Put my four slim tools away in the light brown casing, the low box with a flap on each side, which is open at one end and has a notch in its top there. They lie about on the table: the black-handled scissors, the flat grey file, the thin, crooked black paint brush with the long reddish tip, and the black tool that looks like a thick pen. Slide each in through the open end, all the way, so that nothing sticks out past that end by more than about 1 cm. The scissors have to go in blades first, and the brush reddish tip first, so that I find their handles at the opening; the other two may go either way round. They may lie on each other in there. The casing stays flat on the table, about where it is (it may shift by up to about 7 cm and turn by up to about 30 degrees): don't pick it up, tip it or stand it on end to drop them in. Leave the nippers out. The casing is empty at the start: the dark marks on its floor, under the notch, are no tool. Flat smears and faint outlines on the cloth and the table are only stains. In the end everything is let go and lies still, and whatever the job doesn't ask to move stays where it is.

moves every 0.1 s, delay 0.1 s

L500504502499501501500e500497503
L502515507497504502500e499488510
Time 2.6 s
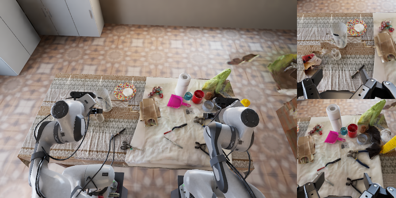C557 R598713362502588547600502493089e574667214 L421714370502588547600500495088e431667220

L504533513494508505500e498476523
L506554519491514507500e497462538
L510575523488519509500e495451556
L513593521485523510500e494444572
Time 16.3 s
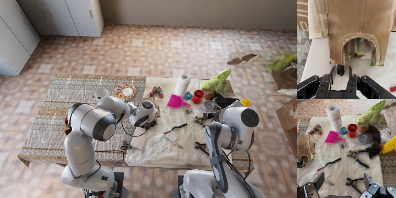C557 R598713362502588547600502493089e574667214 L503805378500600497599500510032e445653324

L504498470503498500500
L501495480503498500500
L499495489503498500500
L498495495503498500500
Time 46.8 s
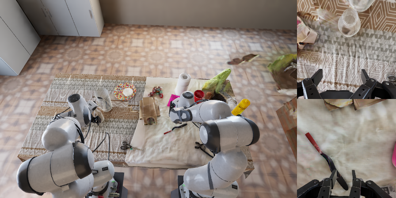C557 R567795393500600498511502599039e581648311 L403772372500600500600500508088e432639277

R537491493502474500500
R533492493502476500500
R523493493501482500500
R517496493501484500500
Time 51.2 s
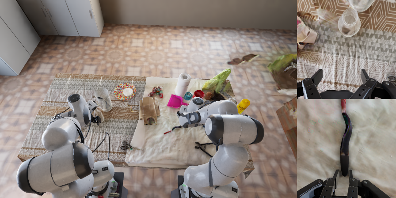C557 R582806391500600500461500592017e588651317 L403772372500600500600500508088e432639277

R500500501500500500483
R500500499500500500485
R500500499500500500485
R500500499500500500485
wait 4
R501487499
R502474499
R502458500
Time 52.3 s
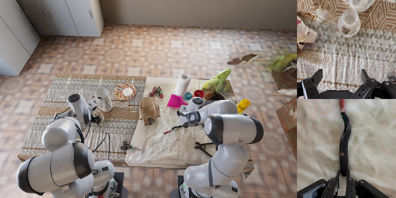C557 R582806392500600501461500592016e587651316 L403772372500600500600500508088e432639277

R503445498
R498446488499506500490
R493452478498512500490
R486468466498518501490
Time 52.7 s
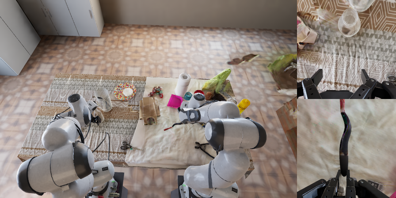C557 R582794393500600501466499594016e585647309 L403772372500600500600500508088e432639277

R481481458498523501490
R478489453498526501490
R476492453499527500490
R475491455499528500490
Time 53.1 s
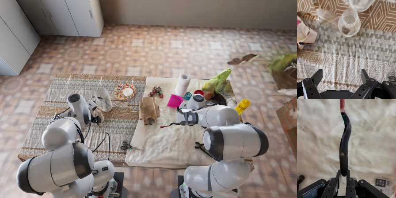C557 R576791384500600499490501599016e581643300 L403772372500600500600500508088e432639277

R475491458501528500490
R475491459501529500490
R475491460502529499490
R473491460502529499490
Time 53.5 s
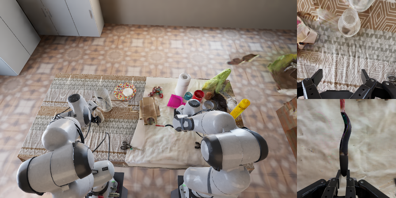C557 R568791373499600498519502598016e577641293 L403772372500600500600500508088e432639277

R472492461502528499490
R471492462502528499490
R471493463502528499490
R470493465502529499490
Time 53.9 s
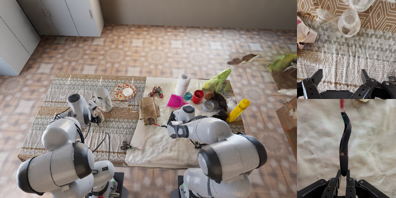C557 R557791363499600498546502589016e572640286 L403772372500600500600500508088e432639277

R470494466502529499490
R468494468502528499490
R468495469502528499490
R467496470502528499490
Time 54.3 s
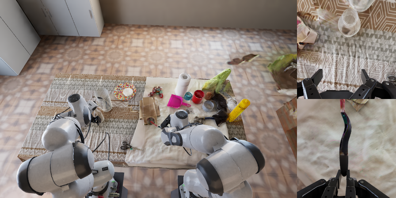C557 R546791355499600498569502572016e569640279 L403772372500600500600500508088e432639277

R466496472502529498490
R465497474502529498490
R465497475502529499490
R464497477501529499490
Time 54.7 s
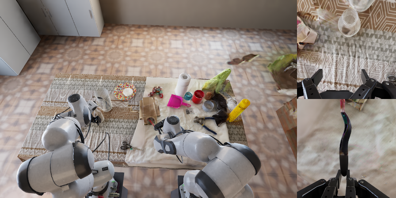C557 R533791347499600499587501549016e566640274 L403772372500600500600500508088e432639277

R465497480501527499490
R474497486501520500490
R476497489501517500490
R479498491500516500490
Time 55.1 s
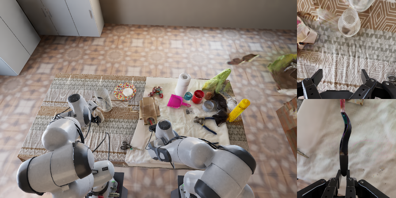C557 R524791342500600500596500529016e564641272 L403772372500600500600500508088e432639277

R480498492500515500490
R482499493500513501490
R487500495499510501490
R489500495499508501490
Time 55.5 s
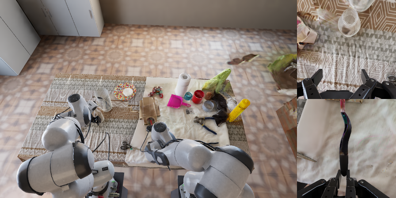C557 R518790340500600501599499516016e563641271 L403772372500600500600500508088e432639277

R490501496499508501490
R490501496499507501490
R490501496499507500490
R490501496498507500490
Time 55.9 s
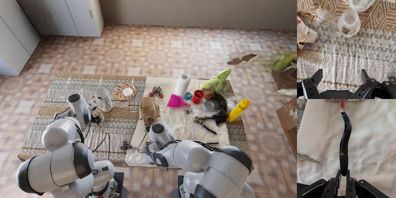C557 R515790339500600501600500510016e563641271 L403772372500600500600500508088e432639277

R491501497498506500490
R494501498498504500490
R498502498e495501499
R500502499e495501498
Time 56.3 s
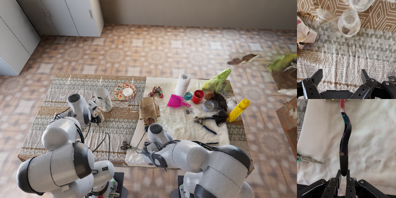C557 R513790338500600501600500505016e562641271 L403772372500600500600500508088e432639277

hold
hold
hold
R500500498
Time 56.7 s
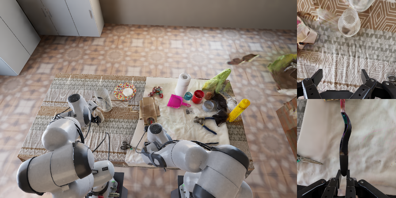C557 R513791339500600501600500504016e561641272 L403772372500600500600500508088e432639277

R501499498
R501499498
R502499499
R502499500
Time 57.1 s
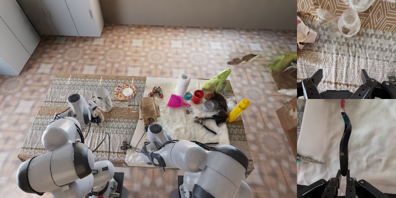C557 R513791338500600500600500504016e561641272 L403772372500600500600500508088e432639277

R502499501
hold
hold
hold
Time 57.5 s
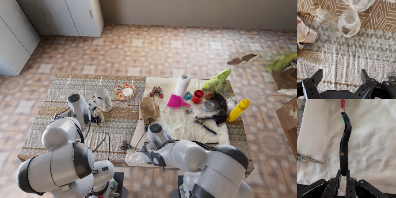C557 R513791338500600499600500504016e561641273 L403772372500600500600500508088e432639277

R501512503
R500525505
R499536510500500500490
R492542511497500504490
R484536512495501508490e542516613
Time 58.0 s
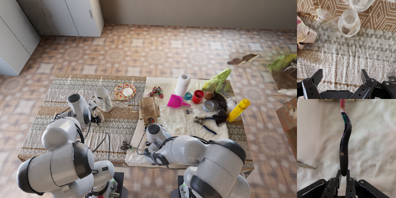C557 R518796342508600504599492507016e563642283 L403772372500600500600500508088e432639277

R479530515494502509490e536519598
R479524515494503509490
R478517513495503507490
R480512510497502505490
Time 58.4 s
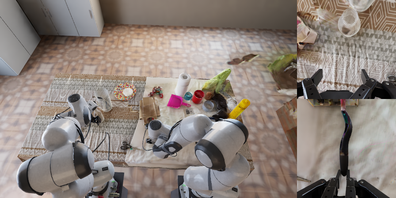C557 R516801350503600500600497507016e571645303 L403772372500600500600500508088e432639277

R484509504498501503490
R487508502
R490508501
R492508502
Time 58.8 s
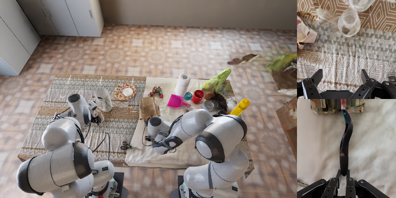C557 R514801353501600500600499506016e572647308 L403772372500600500600500508088e432639277

R493508502
R493508503
R493509503
R493509500
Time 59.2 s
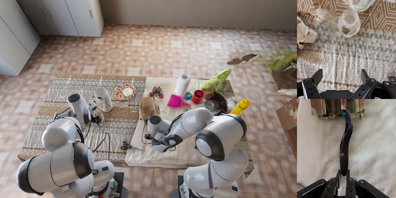C557 R514801356501600500600499506016e573647309 L403772372500600500600500508088e432639277

R493509497
R493509494
R494509493
R494509493
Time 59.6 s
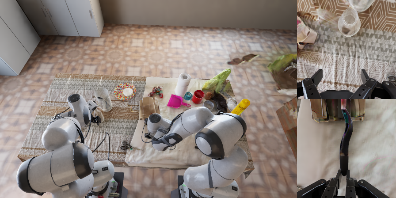C557 R513801357501600500600499506016e573648311 L403772372500600500600500508088e432639277

R494509493
R494508493
R495507494
R497504497
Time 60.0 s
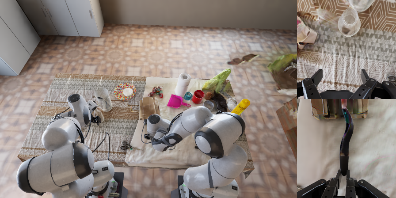C557 R512803356501600499600499506016e573648312 L403772372500600500600500508088e432639277

R499502499
hold
hold
hold
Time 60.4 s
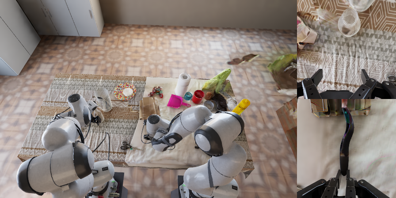C557 R512804356500600498600500506016e573649314 L403772372500600500600500508088e432639277

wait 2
R500496497
R501493492
R502493484
R504492478
R507493476
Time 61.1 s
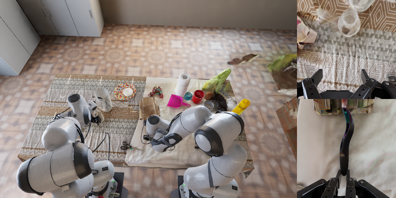C557 R510803353499600497600501506016e573649312 L403772372500600500600500508088e432639277

R510493478
R511493481
R511494488
R510494491
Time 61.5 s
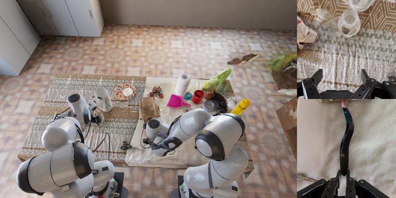C557 R510803346499600497600501505016e572647309 L403772372500600500600500508088e432639277

R510495492
R509495491
R509496491
R509496491
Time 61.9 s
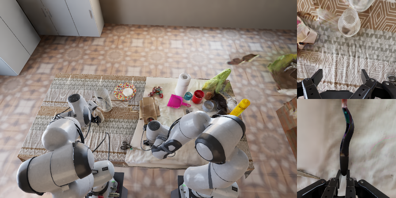C557 R511803344499600497600501505016e571646306 L403772372500600500600500508088e432639277

R509496493
R508496496
R508496499
R508497500
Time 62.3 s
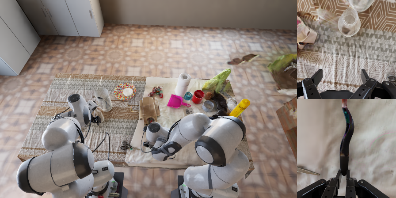C557 R511802342499600498600501504016e571645304 L403772372500600500600500508088e432639277

R508497501
R507497501
R506497501
R504498501
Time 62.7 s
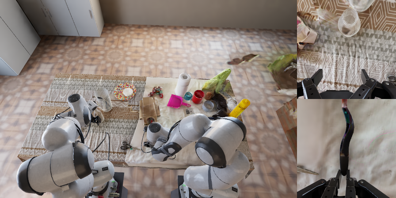C557 R512802342500600498600500505016e570645303 L403772372500600500600500508088e432639277

R502498500
hold
hold
hold
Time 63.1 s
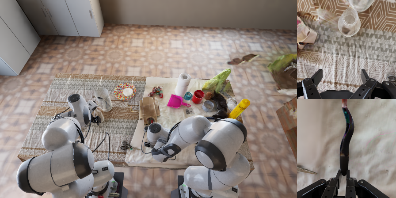C557 R513801342501600499600500506016e570644301 L403772372500600500600500508088e432639277

hold
hold
R499503500495500500490
R499504501490500500490
R498506501486499500490
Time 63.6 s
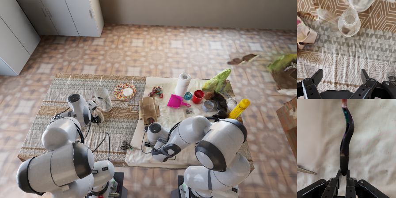C557 R514801342501600498600499506016e571644302 L403772372500600500600500508088e432639277

R495506501483499500490
R492505500486499500490
R491504499489500501490
R492503504493500501490
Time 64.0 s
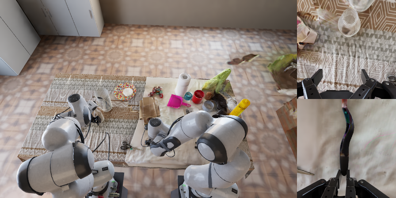C557 R514802343501599488600500507016e574646307 L403772372500600500600500508088e432639277

R495503511495500500490
R496502517496500499490
R497502520496500499490
R496503520496499498490
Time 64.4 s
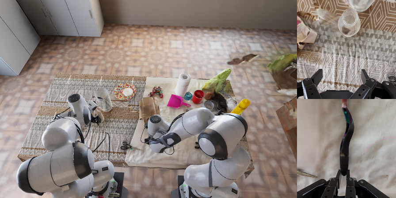C557 R513802347499599486600502506016e575648311 L403772372500600500600500508088e432639277

R496504517497499498490
R497505514497498498490
R498505509497498498490
R499505508497498498490
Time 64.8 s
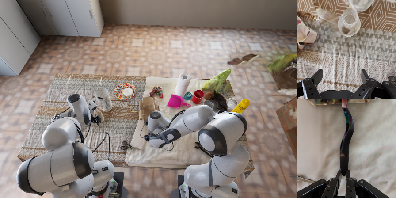C557 R512802351499599486600502506016e576649314 L403772372500600500600500508088e432639277

R499505509498499497490
R499505510498499497490
R499505511498499497490
R500505509498499497490
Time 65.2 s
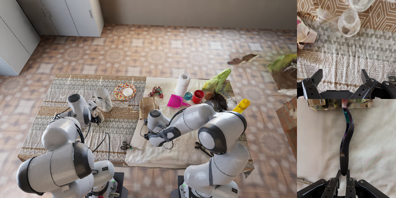C557 R512802354498599485600502506016e577650315 L403772372500600500600500508088e432639277

R500505506498499497490
R501505503498499497490
R501505502498499497490
R501505501498499497490
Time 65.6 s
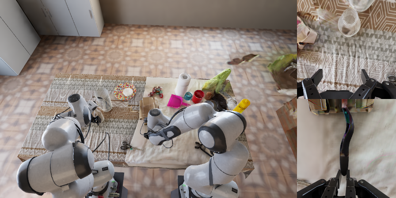C557 R512802355499599485600502506016e577651317 L403772372500600500600500508088e432639277

R500505501498500498490
R499504501
R499502500
hold
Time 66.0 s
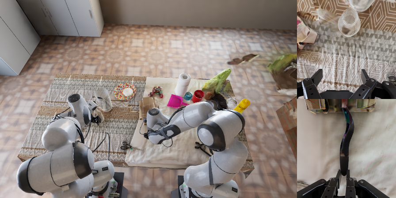C557 R512803355501599483600501507016e577652319 L403772372500600500600500508088e432639277

hold
hold
hold
hold
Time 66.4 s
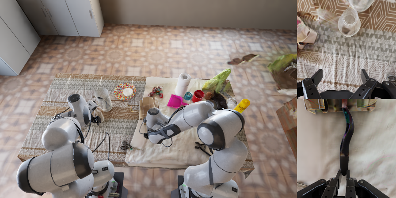C557 R512803355500599483600501506016e577652319 L403772372500600500600500508088e432639277

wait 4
R500499511
R499499522
R498499535
R496501542
R494504544
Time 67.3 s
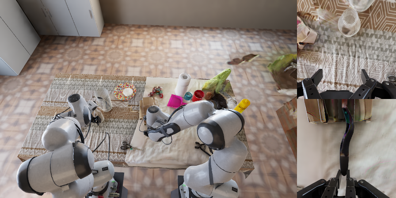C557 R512802363502599486600499506016e577653321 L403772372500600500600500508088e432639277

R492506544497499501490
R492508544496499501490
R492508542496498502490
R493509531496498502490e498520524
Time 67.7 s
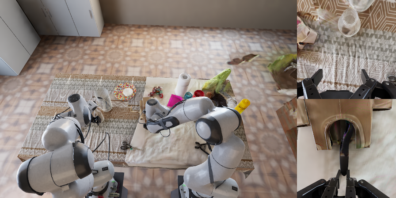C557 R511801376503599485600498505016e578657326 L403772372500600500600500508088e432639277

R493509526497498502490e497518520
R494509521497497502490
R494507515498497502490
R496506514498498502490
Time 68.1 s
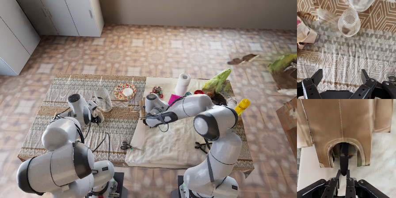C557 R510802383502599485600499505016e577661330 L403772372500600500600500508088e432639277

R497507513498498501490
R498507513498498501490
R498507510498497501490
R498508510498497501490
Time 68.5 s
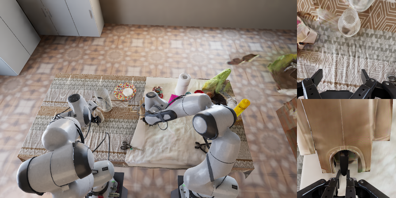C557 R509801386502599485600499504016e577662332 L403772372500600500600500508088e432639277

R498508511498497502490
R498507513499498502490
R499507514
R499508511
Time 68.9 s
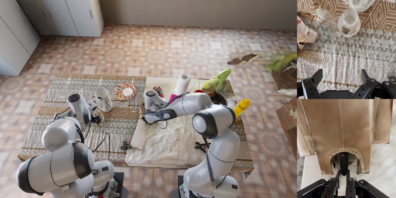C557 R509801389502599485600499504016e577663333 L403772372500600500600500508088e432639277

R499508507498497501490
R499508503498497501490
R500508501498497501490
R500508501498497501490
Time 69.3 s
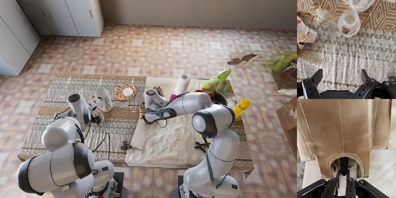C557 R509801390502599485600499504016e577664334 L403772372500600500600500508088e432639277

R500508501498497501514
R500507501499498501506
R500505501499499501506
R499502500
